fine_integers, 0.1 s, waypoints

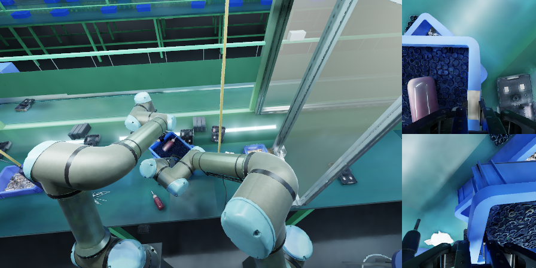R 429 87 139, 51 -44 -74, 75 65 14, 17. L 610 239 145, -2 -10 -99, 75 65 -8, 16. Camera -117 27 999, 66 -3 -75, -8 -100 -3
42862,8693,13936,10662,21672,-2325,1703,61010,23945,14478,12939,28329,-1580,1614

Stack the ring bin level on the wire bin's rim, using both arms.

42943,8599,13177,10692,21634,-2347,0,60999,23842,13687,12978,28342,-1602,0
